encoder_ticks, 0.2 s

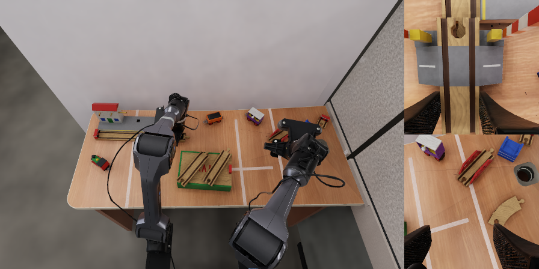R joints -37 64 -53 13 59 -27, 226 -273 199, 44 -11 -89, -23 -97 0, 67. L joints -10 117 -81 8 60 -102, 386 110 33, 0 13 -99, 100 -5 0, 39. Camera -130 13 921, 50 -1 -86, -2 -100 0
1621,2773,1446,2193,2722,1742,67,1934,3381,1124,2135,2736,888,39

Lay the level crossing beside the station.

1621,2773,1446,2193,2722,1742,66,1934,3381,1123,2136,2730,888,27
